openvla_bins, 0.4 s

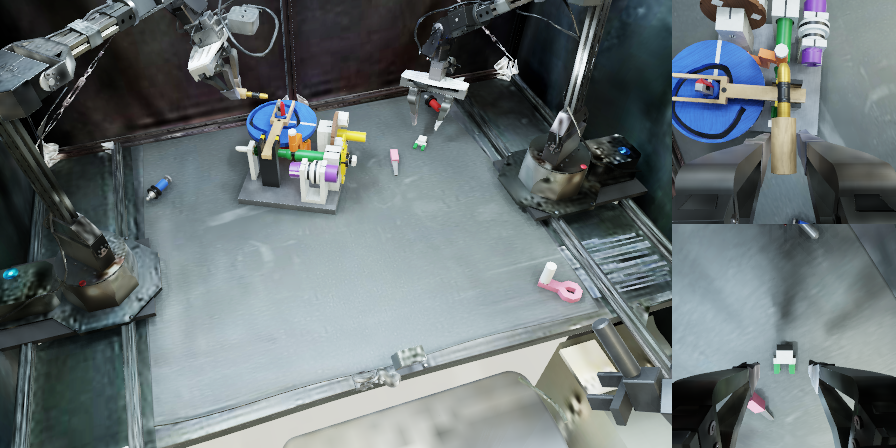R 212 -238 1314, -10 82 57, 92 28 -25, 42. L -193 -255 1067, 43 64 64, -9 73 -67, 18. Camera 864, 0 -67 -74

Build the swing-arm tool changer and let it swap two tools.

128 128 128 128 128 128 177 101 134 151 135 144 128 0
